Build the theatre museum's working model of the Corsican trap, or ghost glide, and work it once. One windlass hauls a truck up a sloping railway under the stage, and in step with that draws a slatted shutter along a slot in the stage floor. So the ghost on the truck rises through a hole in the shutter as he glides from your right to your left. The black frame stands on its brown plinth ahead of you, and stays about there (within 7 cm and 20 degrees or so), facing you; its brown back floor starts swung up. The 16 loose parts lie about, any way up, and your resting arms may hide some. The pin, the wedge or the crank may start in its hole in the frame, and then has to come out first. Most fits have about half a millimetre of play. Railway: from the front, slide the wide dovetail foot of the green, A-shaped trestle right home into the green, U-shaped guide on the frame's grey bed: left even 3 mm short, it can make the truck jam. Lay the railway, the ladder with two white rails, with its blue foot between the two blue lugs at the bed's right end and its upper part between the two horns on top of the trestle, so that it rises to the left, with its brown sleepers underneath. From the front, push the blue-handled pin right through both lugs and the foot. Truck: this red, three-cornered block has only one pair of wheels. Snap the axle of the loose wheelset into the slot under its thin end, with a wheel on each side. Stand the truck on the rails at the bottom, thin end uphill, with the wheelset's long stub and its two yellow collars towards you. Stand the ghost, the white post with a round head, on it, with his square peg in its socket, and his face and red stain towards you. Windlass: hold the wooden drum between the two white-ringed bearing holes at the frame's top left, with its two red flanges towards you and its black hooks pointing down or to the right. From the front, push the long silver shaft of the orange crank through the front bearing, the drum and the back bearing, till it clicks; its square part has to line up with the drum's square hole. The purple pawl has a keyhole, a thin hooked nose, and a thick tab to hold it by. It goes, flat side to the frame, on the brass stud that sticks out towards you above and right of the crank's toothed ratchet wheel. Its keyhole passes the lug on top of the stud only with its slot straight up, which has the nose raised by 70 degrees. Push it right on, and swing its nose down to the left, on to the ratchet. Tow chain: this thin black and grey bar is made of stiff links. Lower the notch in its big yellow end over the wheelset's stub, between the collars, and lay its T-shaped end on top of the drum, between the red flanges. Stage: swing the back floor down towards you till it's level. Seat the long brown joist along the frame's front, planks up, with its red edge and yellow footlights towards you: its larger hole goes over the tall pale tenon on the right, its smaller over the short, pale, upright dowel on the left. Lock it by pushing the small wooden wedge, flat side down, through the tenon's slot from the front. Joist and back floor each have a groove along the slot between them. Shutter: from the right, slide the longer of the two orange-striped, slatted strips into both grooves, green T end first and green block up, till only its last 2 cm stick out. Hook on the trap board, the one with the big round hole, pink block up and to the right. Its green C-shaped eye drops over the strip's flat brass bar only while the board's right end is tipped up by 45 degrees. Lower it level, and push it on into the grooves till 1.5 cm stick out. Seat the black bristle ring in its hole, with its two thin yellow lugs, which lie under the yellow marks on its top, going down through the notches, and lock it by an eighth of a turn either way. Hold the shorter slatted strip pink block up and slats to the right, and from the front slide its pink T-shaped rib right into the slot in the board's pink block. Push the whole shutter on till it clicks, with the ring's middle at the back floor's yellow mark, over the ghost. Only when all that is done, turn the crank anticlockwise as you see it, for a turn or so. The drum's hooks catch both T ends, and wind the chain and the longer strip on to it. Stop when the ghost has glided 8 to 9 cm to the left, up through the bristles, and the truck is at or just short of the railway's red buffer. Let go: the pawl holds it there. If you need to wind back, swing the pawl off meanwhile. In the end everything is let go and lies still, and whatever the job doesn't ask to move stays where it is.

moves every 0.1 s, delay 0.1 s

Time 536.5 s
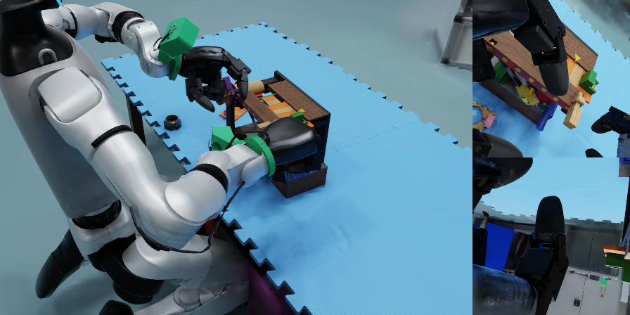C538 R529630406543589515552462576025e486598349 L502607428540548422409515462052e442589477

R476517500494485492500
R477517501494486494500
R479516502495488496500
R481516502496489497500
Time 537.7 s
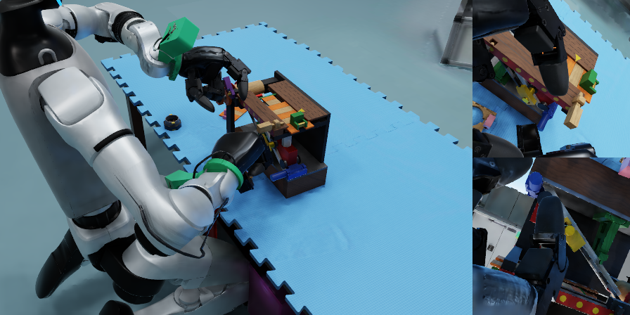C538 R510644418552580529497468595025e485603352 L502607428540548422409515462052e442589477

R488516511494489496500
R488516512494489496500
R489516514493488495500
R490515515493489495500
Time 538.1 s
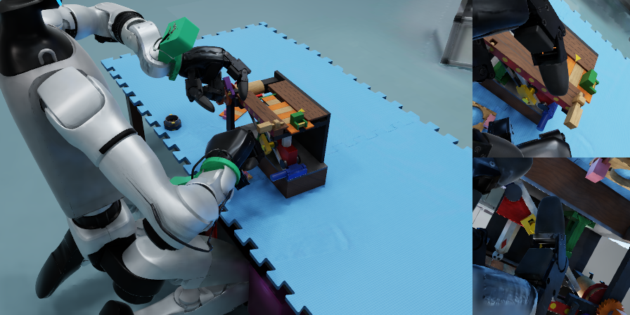C538 R507647423554578532481474595025e487605356 L502607428540548422409515462052e442589477

R493514510494492496500
R494513507494493497500
R495511507494494497500
R495509507495494497500
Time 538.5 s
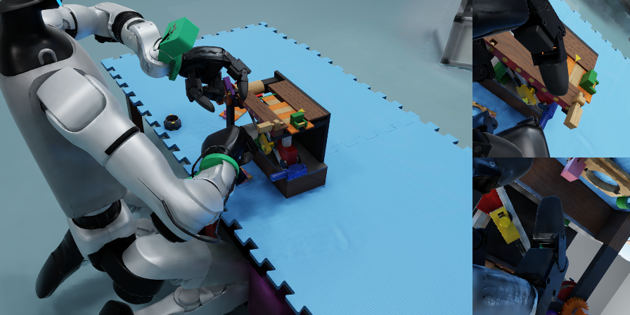C538 R506649428556576533470481594025e489606361 L502607428540548422409515462052e442589477

R496509505496495498500
R497509504496496498500
R496508505496496498500
R496508505496496497500
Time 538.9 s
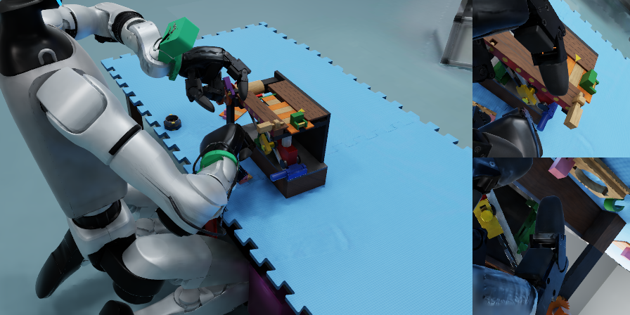C538 R506650431557575534464486592025e490607364 L502607428540548422409515462052e442589477

R497507504496496498500
R497506501497498499500
R498505499
R497505498
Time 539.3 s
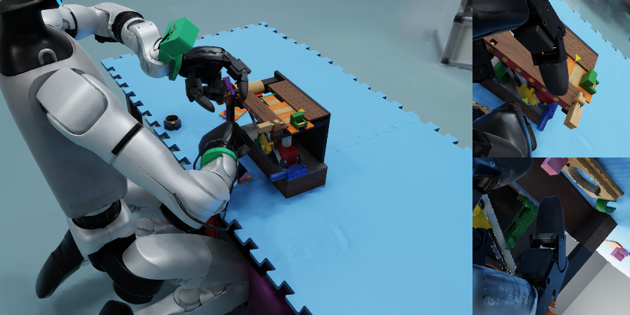C538 R506651432558574534460490591025e490607365 L502607428540548422409515462052e442589477

R498504499
R498504498
R498504498
R498503498
R499503499
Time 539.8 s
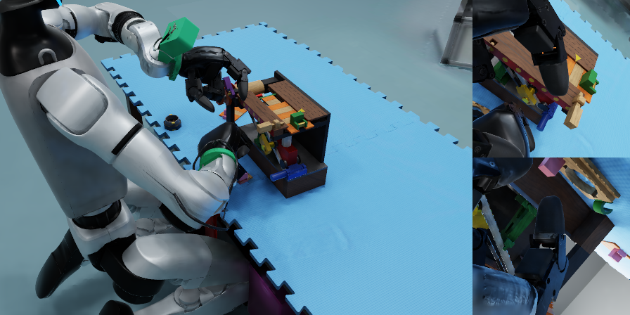C538 R505652432558574533460491591025e490607365 L502607428540548422409515462052e442589477

hold
hold
hold
hold
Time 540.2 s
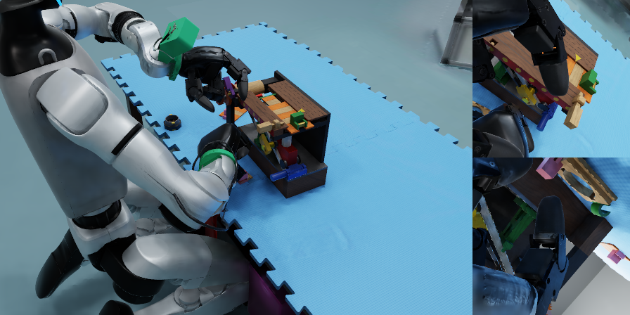C538 R505652432558575533460491591025e490607366 L502607428540548422409515462052e442589477

R503503502
R505506504
R505506503
R505505503
R506505503
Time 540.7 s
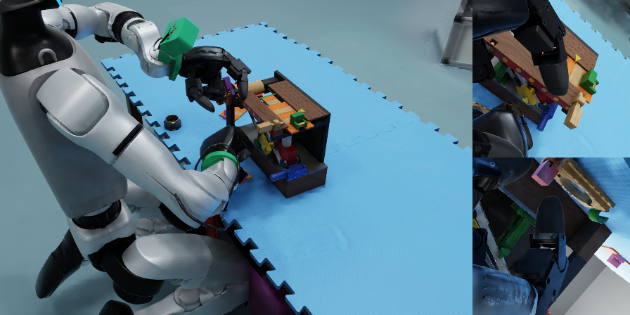C538 R507654433558575533461490591025e490608367 L502607428540548422409515462052e442589477

R504504504
R505504503
R505503503
R504503503500499500490
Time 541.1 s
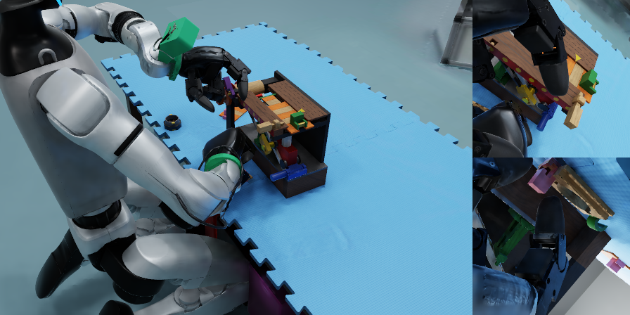C538 R508656434558575533461490591025e490609369 L502607428540548422409515462052e442589477

R503502502500499500490
R503501502500499500494
R503501502
R502500502500499500481
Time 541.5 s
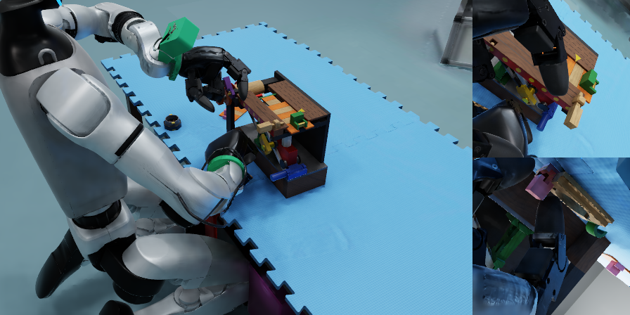C538 R509657434557575533460490591021e490609370 L502607428540548422409515462052e442589477

R501499502500500500481
R501498502500500500488
R501498502500500499493
R501498502500500499493
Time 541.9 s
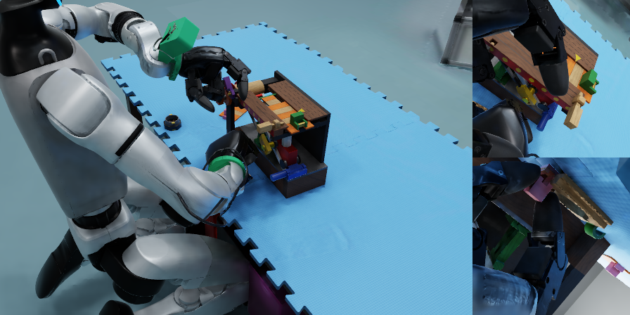C538 R509657434557575533460491591011e490609370 L502607428540548422409515462052e442589477

R500498502501499500493
R500499502
R500499501
hold
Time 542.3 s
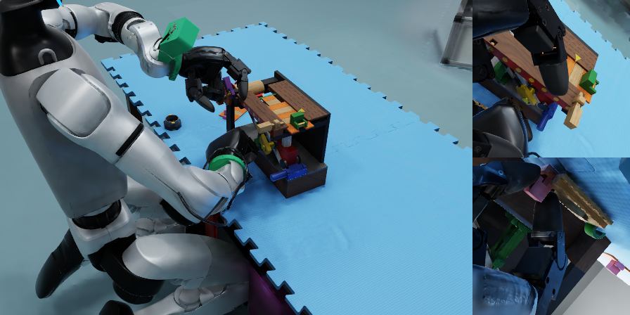C538 R509657434557575534460490591011e490609370 L502607428540548422409515462052e442589477

hold
hold
R500492499
R500484499
R500482492498498500493
